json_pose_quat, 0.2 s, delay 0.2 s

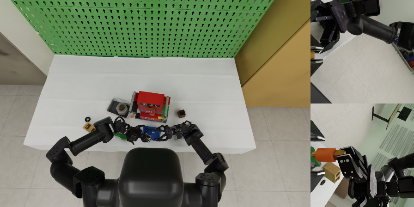R 317 -7 184, -28 95 -10, 82 30 49, 46. L 286 30 216, -23 -83 -51, -79 47 -40, 14. Camera 70 -6 1249, 42 0 -91, 5 -100 2
{"right": {"position": [0.317, -0.007, 0.184], "rotation": [0.417, -0.278, -0.689, -0.524], "gripper": 0.046}, "left": {"position": [0.286, 0.030, 0.216], "rotation": [0.311, 0.344, -0.798, 0.385], "gripper": 0.014}}

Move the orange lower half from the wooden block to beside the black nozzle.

{"right": {"position": [0.309, 0.017, 0.181], "rotation": [0.422, -0.271, -0.688, -0.525]}, "left": {"rotation": [0.310, 0.344, -0.798, 0.385], "gripper": 0.000}}
